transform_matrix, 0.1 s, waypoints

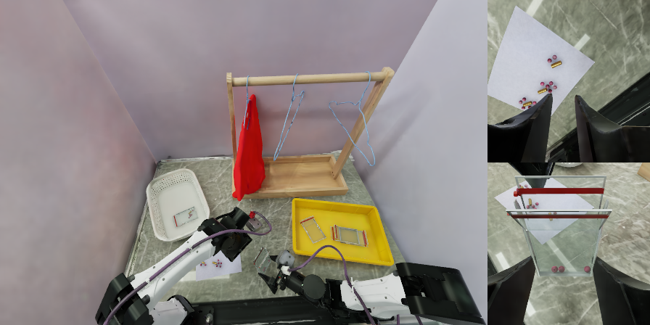R 135 10 109, 60 78 -19, 79 -61 1, 66. L 188 127 118, 20 -22 -95, -77 -63 -1, 25. Camera -53 73 893, 66 -1 -75, -5 -100 -3
right matrix: 0.111 0.793 0.599 0.135 0.157 -0.609 0.778 0.010 0.981 0.007 -0.192 0.109; gripper: 0.066
left matrix: 0.602 -0.773 0.198 0.188 -0.741 -0.634 -0.223 0.127 0.298 -0.012 -0.954 0.118; gripper: 0.025

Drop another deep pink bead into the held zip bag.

right matrix: 0.122 0.789 0.602 0.135 0.160 -0.614 0.773 0.010 0.980 0.002 -0.201 0.109; gripper: 0.054
left matrix: 0.532 -0.834 0.144 0.200 -0.803 -0.551 -0.227 0.125 0.269 0.005 -0.963 0.080
